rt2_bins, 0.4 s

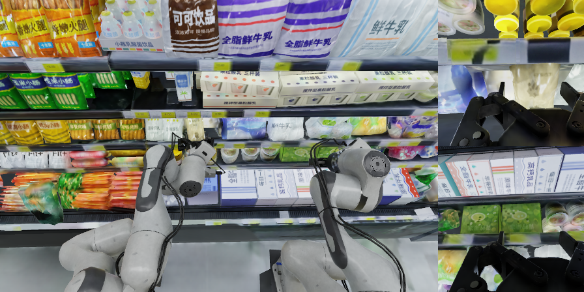R 350 -425 605, 48 -1 -88, -3 100 -2, 87. L 462 94 569, 90 7 -44, -7 100 1, 88. Camera -134 -28 1462, 52 2 -85, 7 -100 2

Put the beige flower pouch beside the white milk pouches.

0 128 128 128 128 128 128 2 98 125 132 127 129 128 0
